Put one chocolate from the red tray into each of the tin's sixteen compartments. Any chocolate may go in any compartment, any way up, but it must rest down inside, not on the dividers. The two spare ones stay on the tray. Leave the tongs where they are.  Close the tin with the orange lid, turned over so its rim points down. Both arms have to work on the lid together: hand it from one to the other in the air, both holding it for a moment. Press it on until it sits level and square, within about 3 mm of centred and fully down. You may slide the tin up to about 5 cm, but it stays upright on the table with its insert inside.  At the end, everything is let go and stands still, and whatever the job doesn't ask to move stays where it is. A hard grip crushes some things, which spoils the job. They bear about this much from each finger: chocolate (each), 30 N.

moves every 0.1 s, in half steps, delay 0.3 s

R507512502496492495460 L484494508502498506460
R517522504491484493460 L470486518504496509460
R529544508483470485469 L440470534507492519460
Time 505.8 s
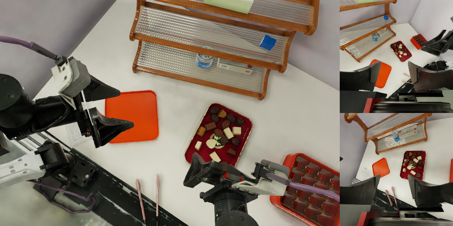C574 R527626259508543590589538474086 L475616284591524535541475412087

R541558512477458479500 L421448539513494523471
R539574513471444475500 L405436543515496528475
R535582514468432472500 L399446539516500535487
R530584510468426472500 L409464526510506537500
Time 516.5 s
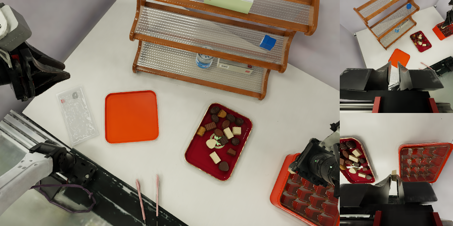C574 R596662256517594528583502444014 L447603299575545548555499416020

R654482466507488497500
R632500470507488497500
R608518475505488496500
R560532490504488499500
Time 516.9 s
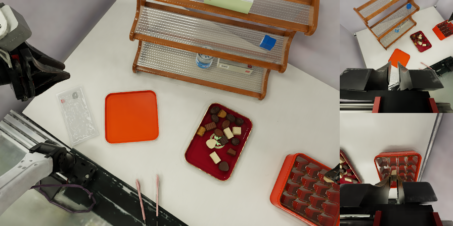C574 R621663250517594528583502444014 L447603299575545548555499416020

R530534501504490499500
R515512511507492495500
R512498515510494492500
R509494513508496493500
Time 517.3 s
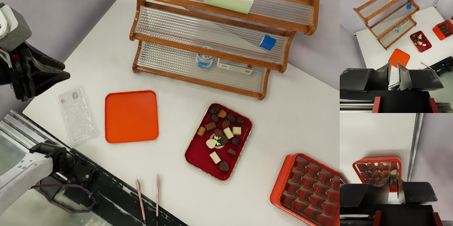C574 R637668244515595528584503445014 L447603299575545548555499416020

R506496510507498495500
R506492510507498495500
R507490508507498495500
R505492509507498495500
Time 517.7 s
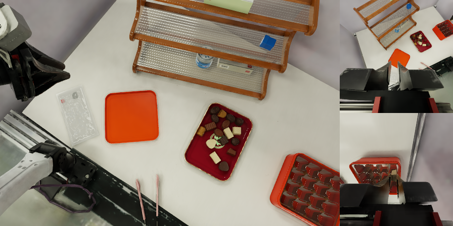C574 R637670245514595529585503447014 L447603299575545548555499416020

R502492506
R501490504
R501486502
R503486501
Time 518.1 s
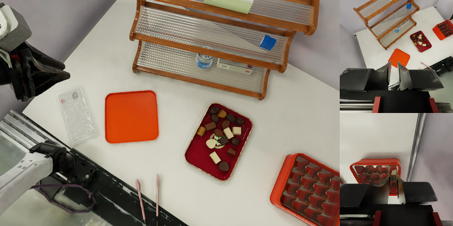C574 R638670246515594530585503448014 L447603299575545548555499416020

R500486500
R500488500
R500490500
hold
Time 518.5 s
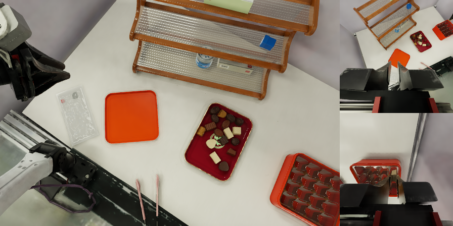C574 R638670246515594531585503448014 L447603299575545548555499416020

hold
R499504498
R499504498
R499504498
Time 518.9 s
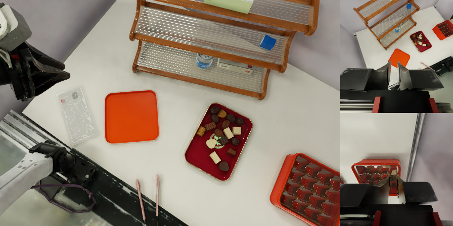C574 R638669246517593532586503448014 L447603299575545548555499416020

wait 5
R505516507501500497500
R512526515505498492500
R506540510504498494500
R501544508502498495500
R498536507
R500530506503498497500
R501524508501498497500
R502516510
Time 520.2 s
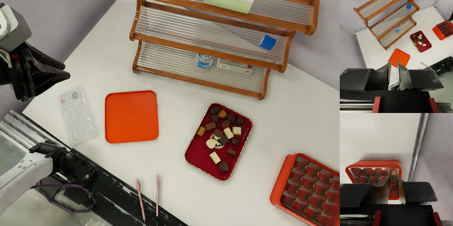C574 R637675245516593532586503448014 L447603299575545548555499416020

R501516508
R495520504498498501500
R495514504
R500506506
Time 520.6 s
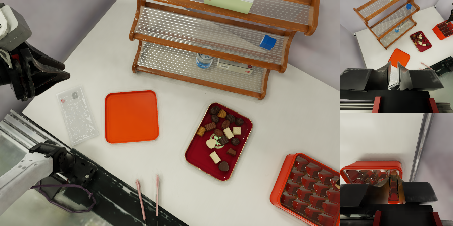C574 R637679245516593532586503448014 L447603299575545548555499416020

R500506506
R500506506
R500506506
R500506506
R500506506
R500506506
R501506504
R503506503
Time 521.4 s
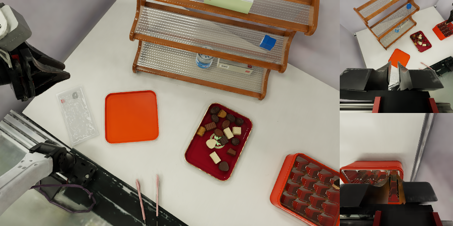C574 R636680245516594532586503449014 L447603299575545548555499416020

R503506501
R502504499
hold
hold
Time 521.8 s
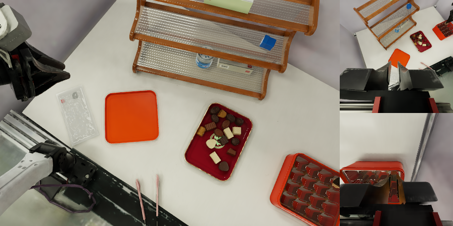C574 R636681246516594532586503449014 L447603299575545548555499416020

R502498499
R502498499
R502498499
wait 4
R503496501502500499514
R503496501502500499506
R501484502
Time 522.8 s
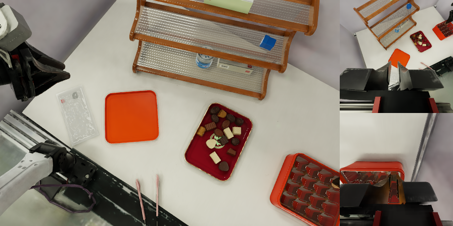C574 R636681246515594531586503449014 L447603299575545548555499416020

R499474503502500499495
R499452503
R496432501
R462412508
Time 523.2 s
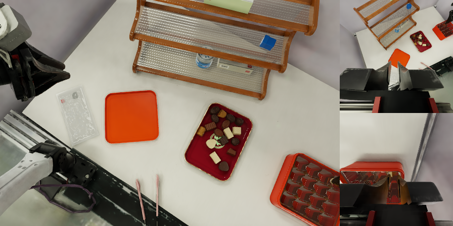C574 R636681246516594531586503449020 L447603299575545548555499416020

R429402517499502503500
R378422528
R348440539499508503500
R332468537500512504500
